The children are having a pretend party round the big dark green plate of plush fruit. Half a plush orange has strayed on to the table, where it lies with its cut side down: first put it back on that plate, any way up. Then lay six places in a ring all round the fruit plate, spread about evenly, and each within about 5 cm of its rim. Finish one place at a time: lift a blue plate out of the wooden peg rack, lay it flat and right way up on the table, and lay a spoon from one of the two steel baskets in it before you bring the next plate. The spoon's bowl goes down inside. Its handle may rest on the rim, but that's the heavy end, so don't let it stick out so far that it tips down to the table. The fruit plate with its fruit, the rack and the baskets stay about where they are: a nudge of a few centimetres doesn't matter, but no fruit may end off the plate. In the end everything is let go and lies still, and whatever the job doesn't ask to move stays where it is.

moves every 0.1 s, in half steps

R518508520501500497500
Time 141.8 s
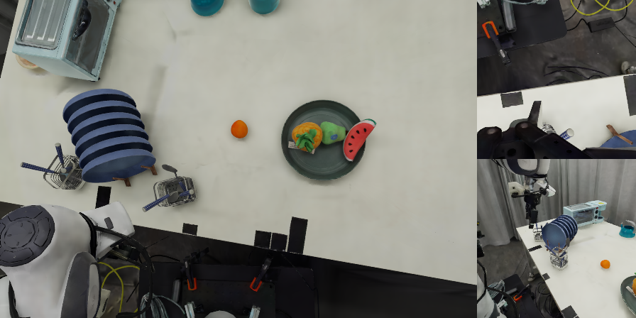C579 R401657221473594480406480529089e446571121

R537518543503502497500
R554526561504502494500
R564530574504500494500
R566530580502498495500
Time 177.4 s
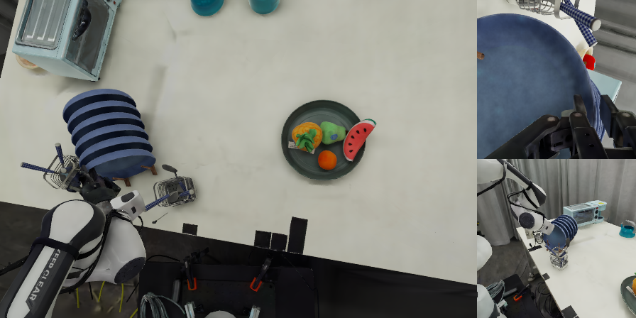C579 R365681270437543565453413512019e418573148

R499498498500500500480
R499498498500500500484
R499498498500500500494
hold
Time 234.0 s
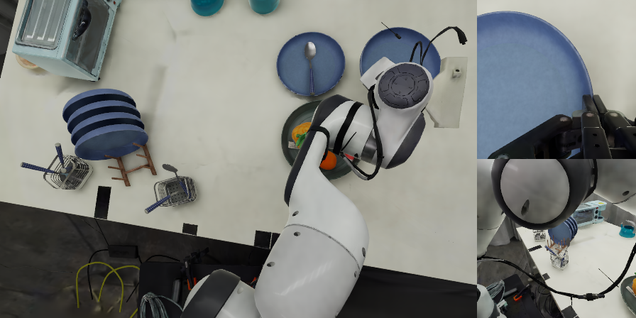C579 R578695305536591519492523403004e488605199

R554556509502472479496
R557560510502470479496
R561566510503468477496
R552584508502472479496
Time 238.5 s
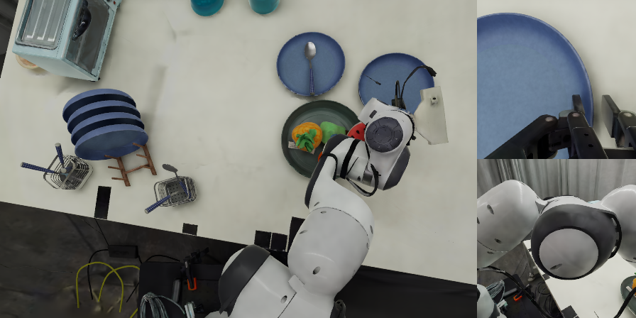C579 R591726303546584529515524404023e496624204

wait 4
R484474489
R469448481
R440412470501502502540
R416386459500502504540
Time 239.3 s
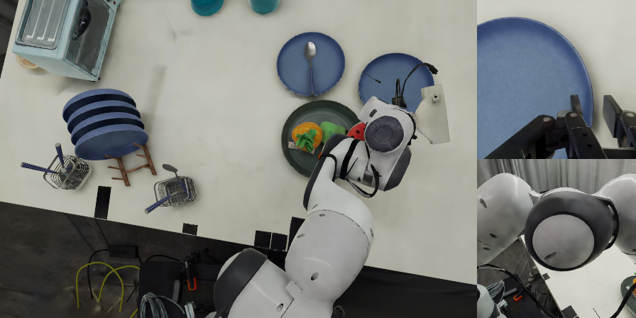C579 R589720303546584529516525404031e494618203

R386378457500506511540
R368380454500508515540
R393420456498508516534
R387426454499508518525
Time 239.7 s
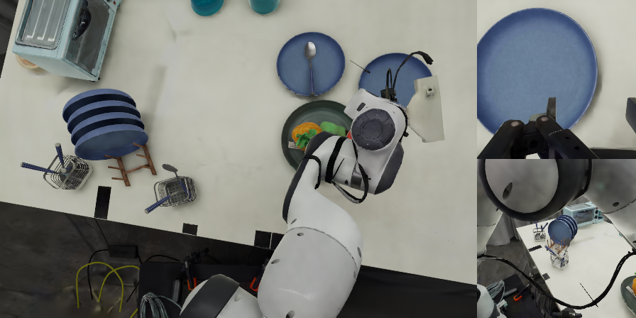C579 R575703301543586529513526404070e486601197

R384428456500510520515
R409450462501508517505
R436468469500506511500
R464488474501506508500
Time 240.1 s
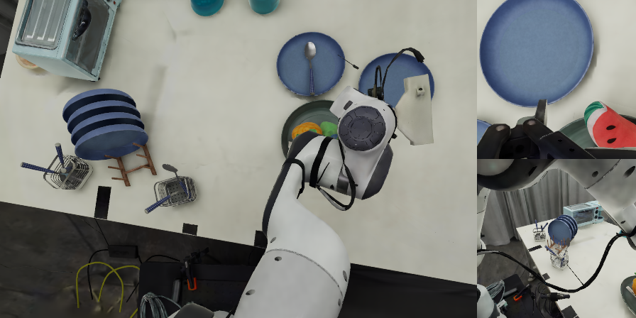C579 R564694298538588528510526404081e481592192

R481504478501506506500
R486508484502506504500
R490506487502504504500
R492500493
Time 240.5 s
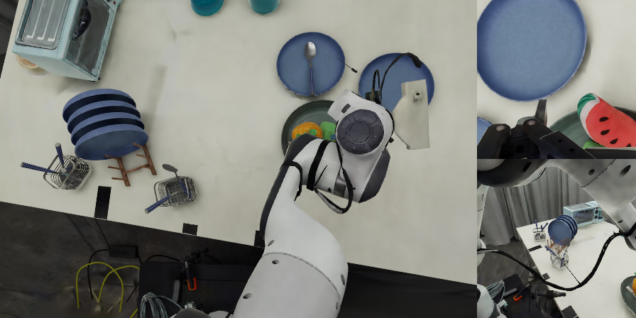C579 R562696296537589527508526404081e480591191

R496494495
R499492498
R501494502
hold
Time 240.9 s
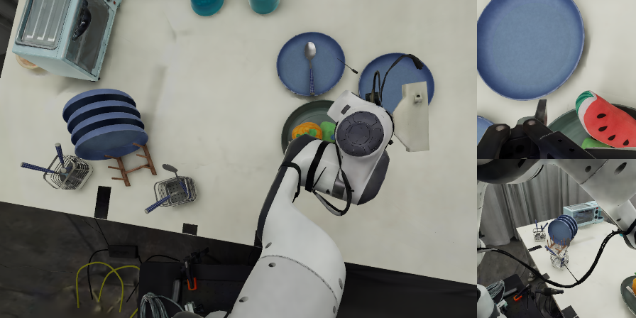C579 R562695296537589527507526404081e479590190

R502502504
R502504504
R503504503
R503502503
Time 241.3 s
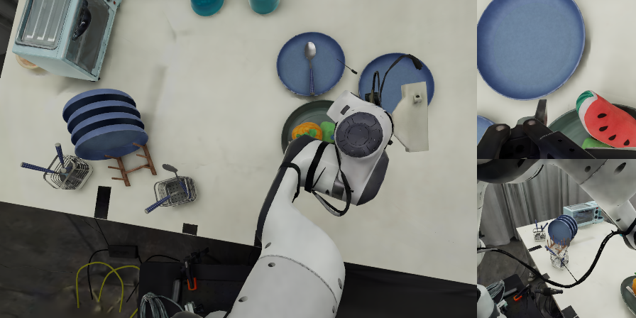C579 R562695296537589528507527404081e478590190

R503502503
R502502504
R502502504
R502502504
R464472498501502506500
R428442495501504513500
R394412488501506517500
R369392477498508521500
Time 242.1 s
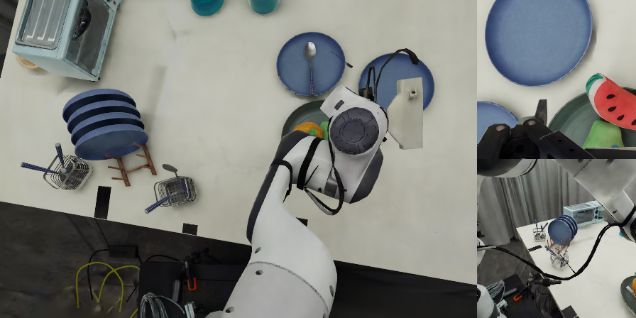C579 R554688298533590529505529404081e475586187

R360384466498508521500
R357388459499510522500
R355398455498512521500
R354408453498512521500
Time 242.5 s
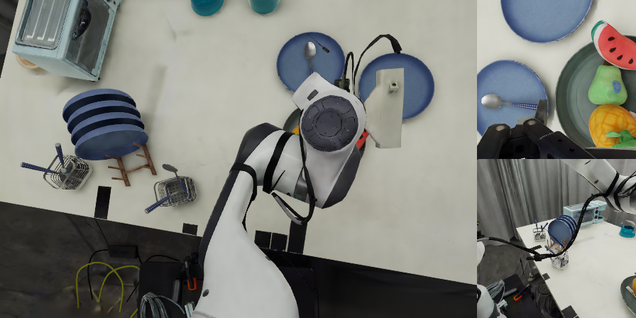C579 R534672296525592529499531405081e466577178

R369426456497510517500
R383442458496510515500
R397452461497510512500
R424468468498508510500
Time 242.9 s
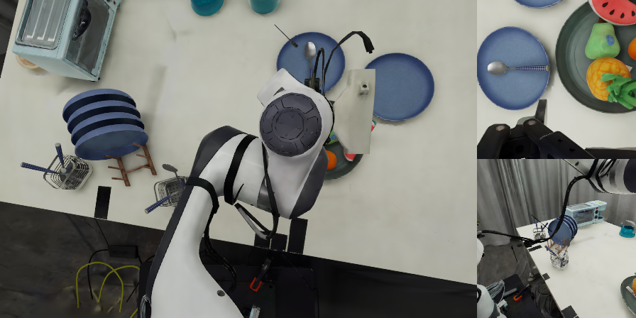C579 R517662294519594529495531405081e458572169

R425472470497508508500
R421472470497508508500
R408470471497508508500
R422472473496506506500
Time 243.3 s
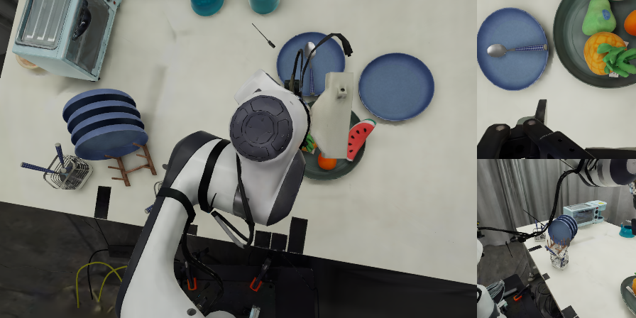C579 R506658292516594529493531405081e455571165

R419474471496506506500
R416476470497506503500
R407476469498508505500
R423480471497506503500
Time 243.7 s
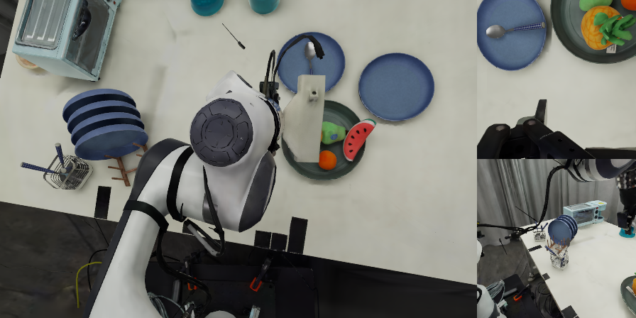C579 R495655291514595529491531405081e451569160

R421482470497506503500
R418486469496506502500
R407488469496506502500
R424490473496506502500
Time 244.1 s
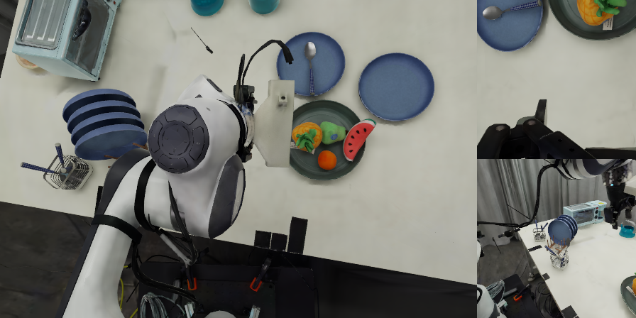C579 R482654289513595529491531405081e447568156

R423492471496506502500
R421494470496506500500
R412496469496506500500
R426496472497506499500
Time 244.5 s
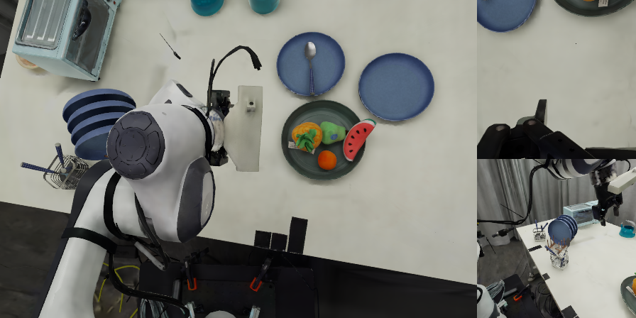C579 R470653288512595529490530405081e445568153

R426500472497506497500
R425502470497506497500
R416506470496504495500
R435504472498504495500
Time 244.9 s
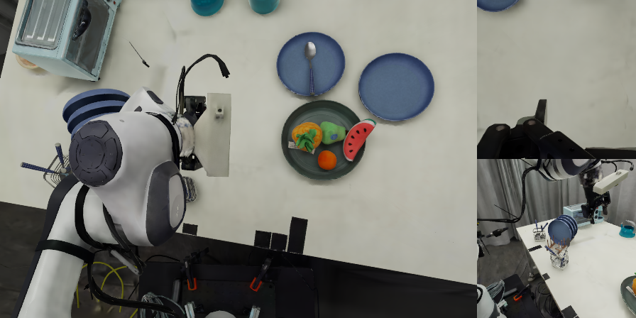C579 R457654286511595529490530405081e442568151

R435506472497504493500
R433508473498504490500
R425512474498504490500
R439510477498504490500
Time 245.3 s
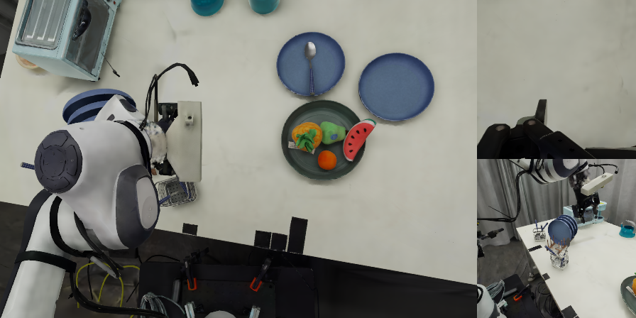C579 R445656284512595528491529405081e440568149

R437508478499504492500
R437508478499506492500
R427510478499504492500
R443508480500504491500
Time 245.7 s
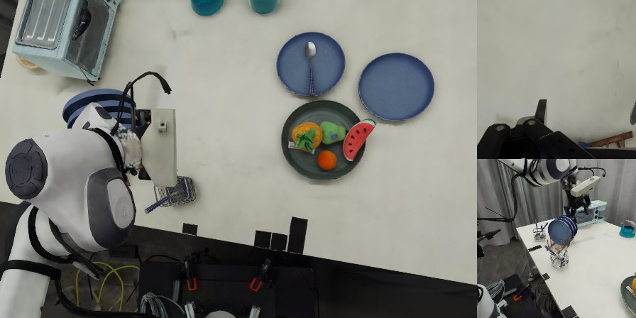C579 R433659282512595528491529405081e439568149

R439508481500504489500
R437508482500506491500
R426510481499506492500
R441508485499504492500
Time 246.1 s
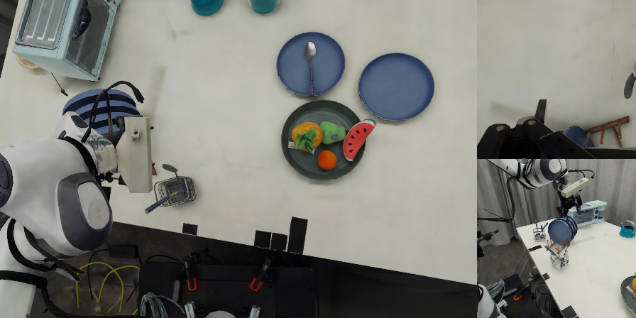C579 R422660280514595528492530405081e437568148

R437510487499504492500
R434512490497504493500
R423514490498504495500
R437508495498504495500
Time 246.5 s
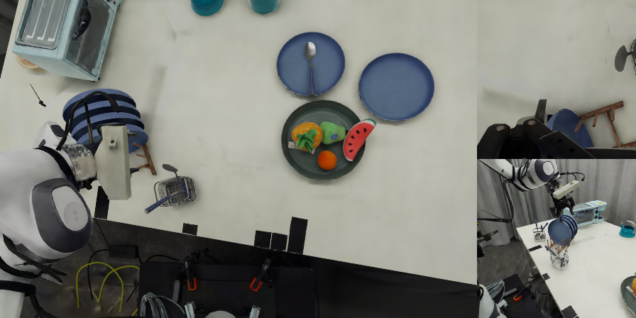C579 R411663277514595528493530405081e436568149

R433504497498506495500
R428502500498506495500
R417504500498506495500
R431502502498504496500
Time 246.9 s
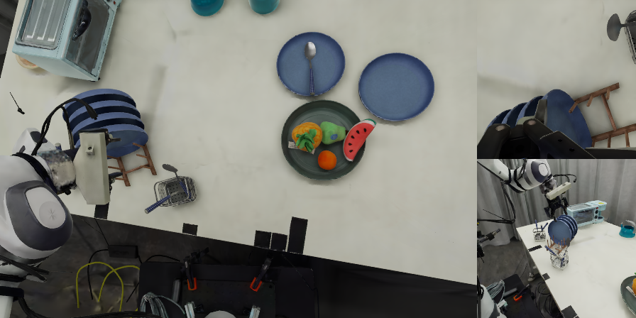C579 R399664275515595528492530405081e436569151

R429502503498504496500
R426502502498506496500
R415502501498506496500
R429500503498506496500
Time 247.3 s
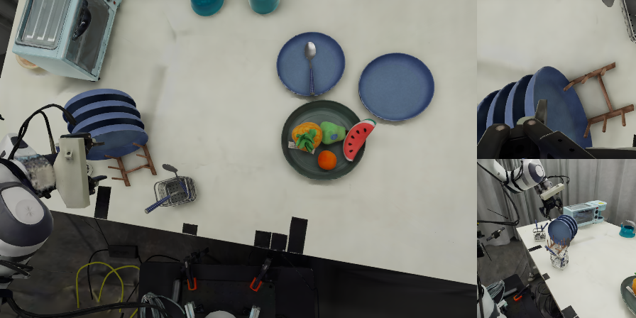C579 R388666273515595528492529405081e435569156

R425500505499506498500
R424498506499506498500
R414500503499506498500
R430498505499506498500
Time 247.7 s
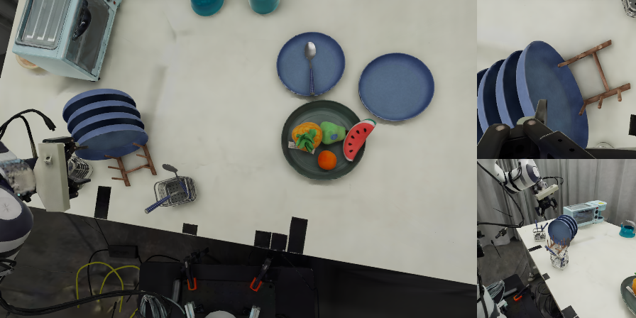C579 R376667272514595528492529405081e435570161

R425498505499506498500
R422496506499506498500
R410496505500506500500
R426496507500506500500
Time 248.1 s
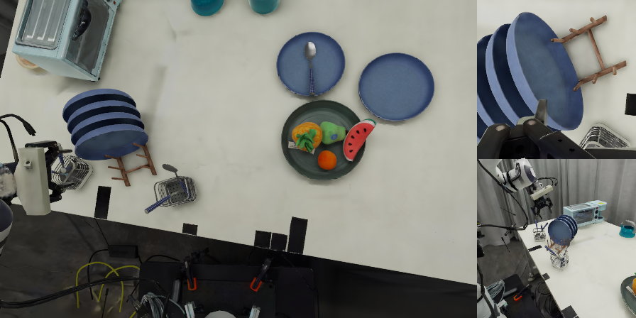C579 R364667270513595528491529405081e434572168

R424496507500508500500
R423494508500508500500
R409492508500508500500
R425492509500506500500
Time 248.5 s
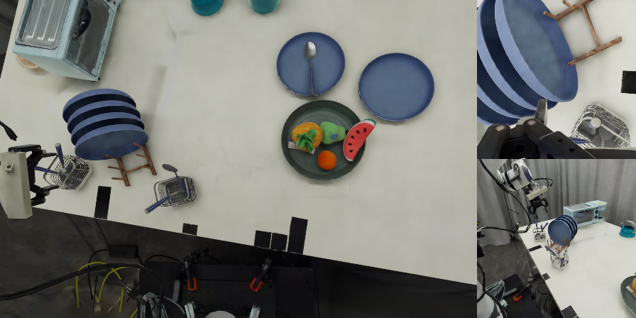C579 R352668269512595527490528405081e432575174

R423492508501508502500e471530552
R419492510503508501500e466534552
R412492509503508501500
R429492512502508499500
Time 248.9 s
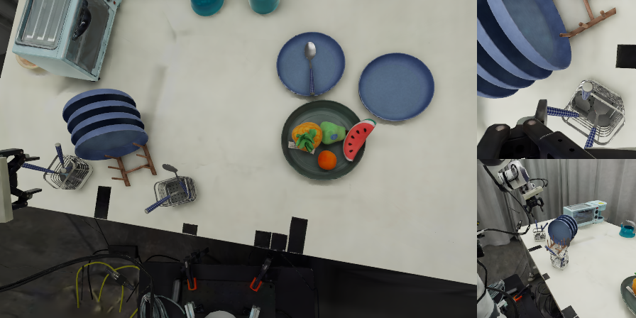C579 R340668266510596527489528405081e428578180

R430492514503508501500
R434492519503508501500
R436492518503510501500
R442492517504510498500
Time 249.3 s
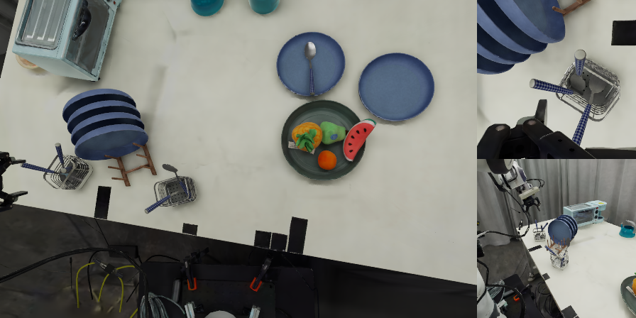C579 R330669265508596526488527405081e424582184

R451492518504508498500
R461490520504508498500
R470490520504508498500
R477488521504508498500
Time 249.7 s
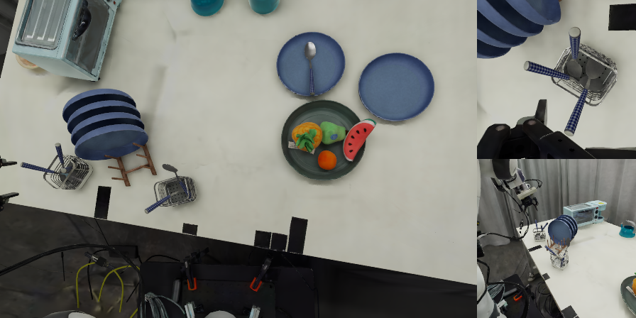C579 R323669265507596526487527405081e420585187

R481488522504508498500
R483488521504508498500
R483488521505508498500
R482488519505508498500
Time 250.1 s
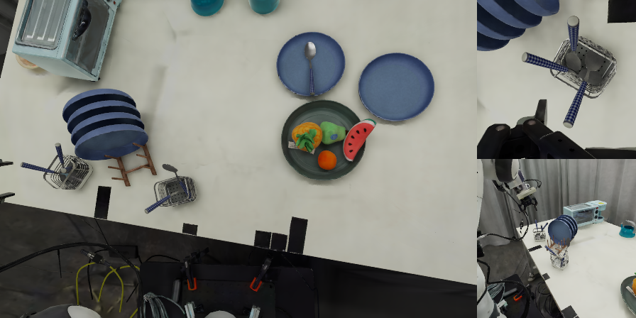C579 R320669265507596526487527405081e419587188

R488488518505508496500
R496488520505508496500
R501488522505508496500
R504486523505508496500
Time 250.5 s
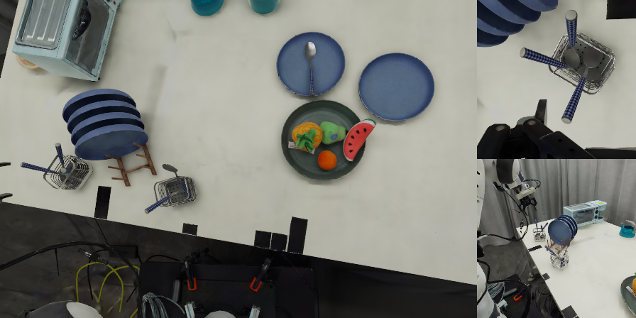C579 R318669264507596526487527405081e418588189

R504486523505508498500
R503486521505508498500
R501490517504506498500
R500494511
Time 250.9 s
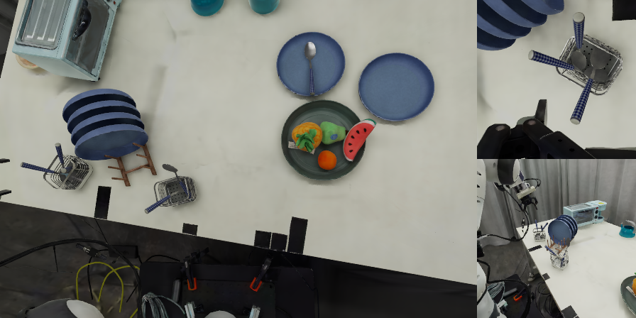C579 R319668267509596528485529405081e417588190

R500498504
hold
hold
hold
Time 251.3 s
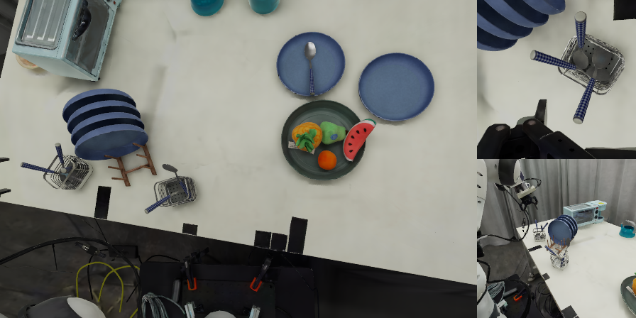C579 R319668267509596528484529406081e417589190

hold
hold
R517518499500492491465
R532538499503486483465
R548560498505478476469
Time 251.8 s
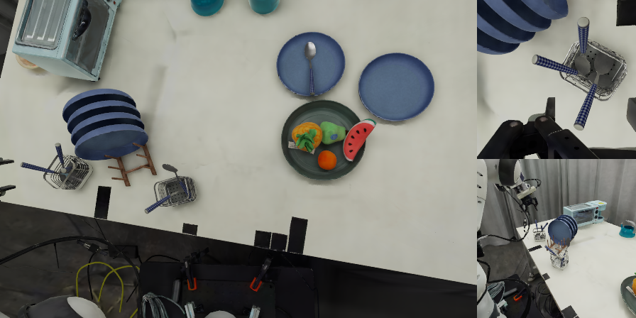C579 R321670268512595529487531406062e416589190

R558578498505472472480
R559574495505472472490
R557568496506468469500
R553562496506464464500
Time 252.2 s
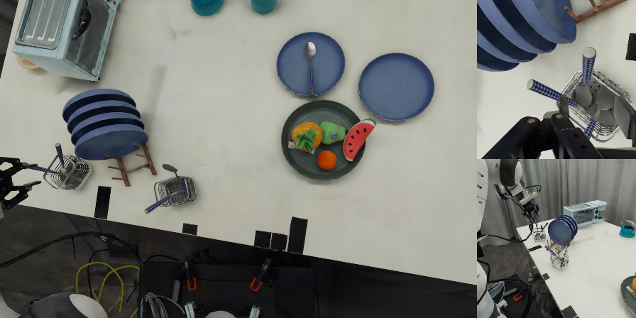C579 R329681268523591534503534406046e416590191

R545564504504468470500
R541566508503476477500
R536564512500482485500
R533556514500484489500
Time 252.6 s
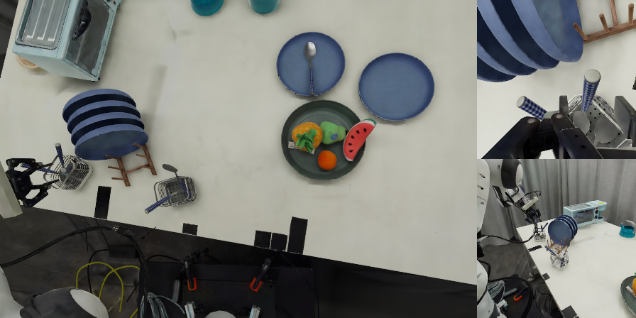C579 R334690270531587539516536408046e415592192

R523544512498486495500
R515536509498488496500
R511530504497490499500
R508528503498490501500
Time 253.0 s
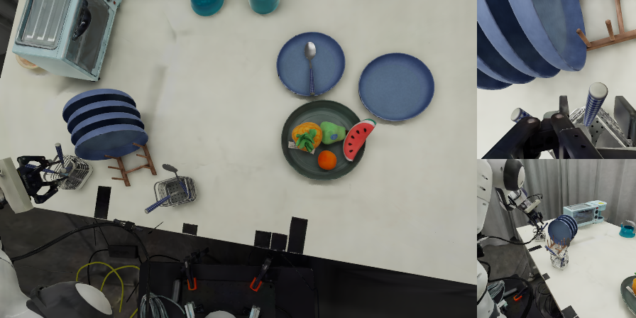C579 R337694272532586540518535408046e414594194

R507526501496492502500
R507526501496492502500
R508526503496492502500
R506526504497492503500
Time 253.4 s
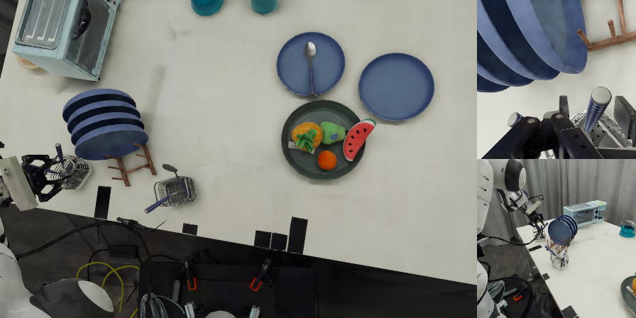C579 R338697273533586540519535408046e414594195

R504522500497492503483
R503516497497492503483
R502512495496492502487
R502508495496492502500
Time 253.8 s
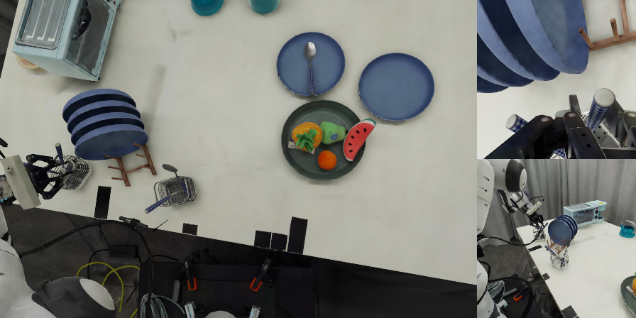C579 R338698274532586540519535408029e414595196

R504508494496492502500
R504508494496492502500
R504508494499494503500
R506504495
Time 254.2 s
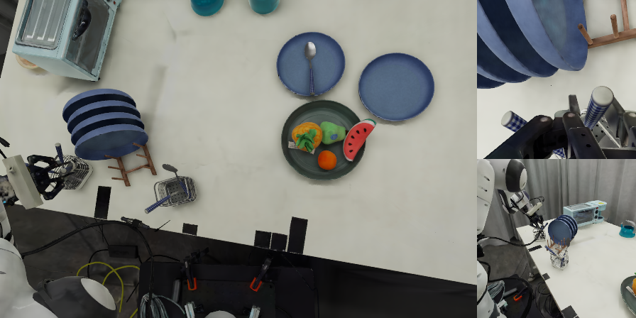C579 R337700274531587540521534408030e414595196

R507498497
R505492498
R504488498
R501490497
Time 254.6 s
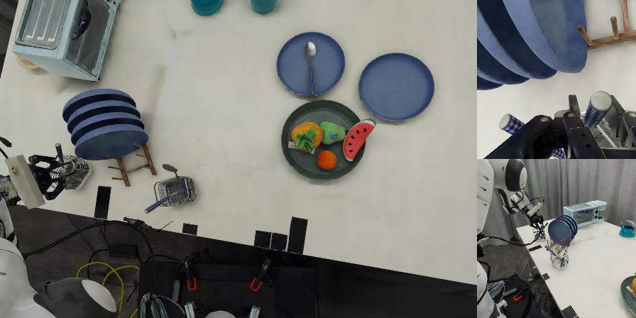C579 R338700274530587540522535409030e415594195

R501494497500500500471
R499500498500500500471
R499502498498502501474
R497504499498502501485
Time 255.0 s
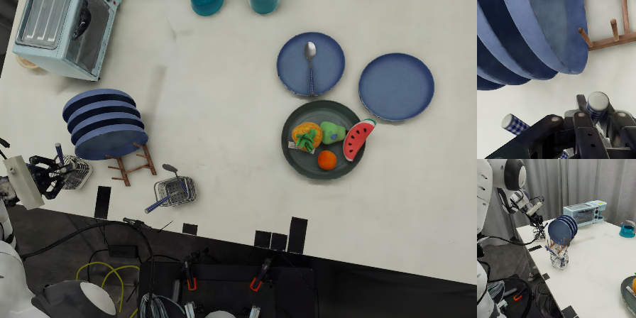C579 R338699273530586540522535409015e415593195

R497504499498502501485
R497504499498502501485
R497504499
R497504499
R497504499
R497504499
R497504499
R497504499
R497504499
R497504499
R497504499
R498504501
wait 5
R511478495
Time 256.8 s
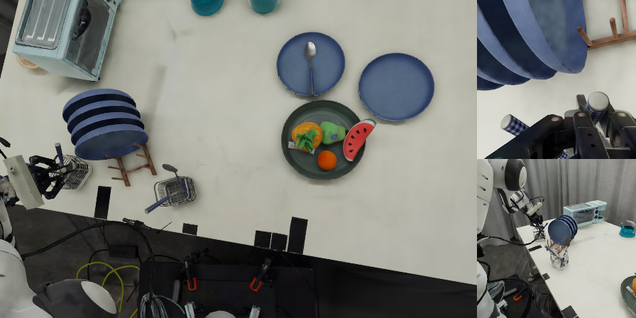C579 R338699273530587540521535409015e416594195

R524454489
R533424485
R544394485
R545364484505496496490
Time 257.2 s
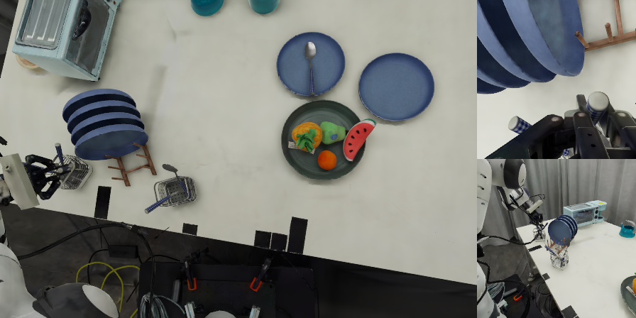C579 R339693273529588537518533407015e418591193

R545348482506494493490
R545342482506494493490
R545342484506496495490
R574352489507504501490
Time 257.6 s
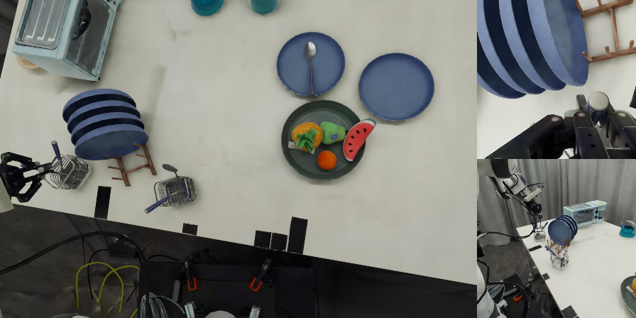C579 R342672271529588537518533407015e422583185

R602362494508512507490
R635376499509518511490
R617414496510514507490
R624424493512516508490
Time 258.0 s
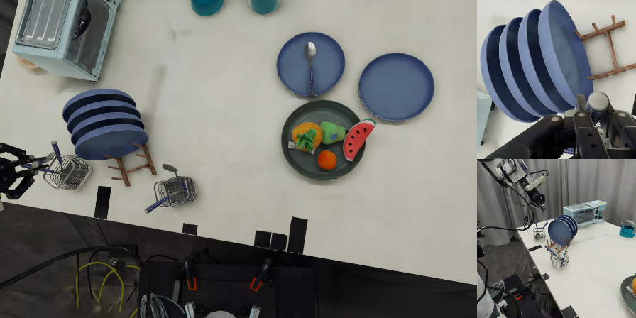C579 R355656273526590535506534406015e429576175

R588452487511508504490
R564470487509504500490
R543480489510500498490
R529488491507496497490
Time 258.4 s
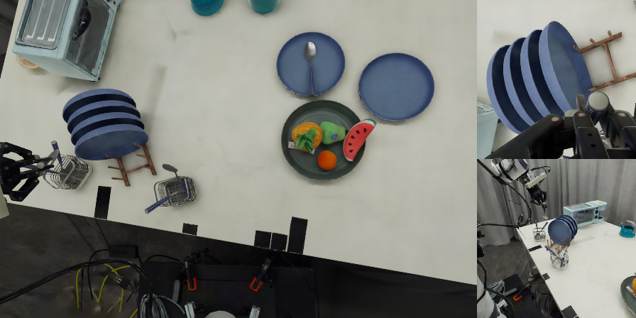C579 R362652272526590535502536407015e432572167

R524490494508496499490
R523488496508496499490
R523488496505498498490
R518486496
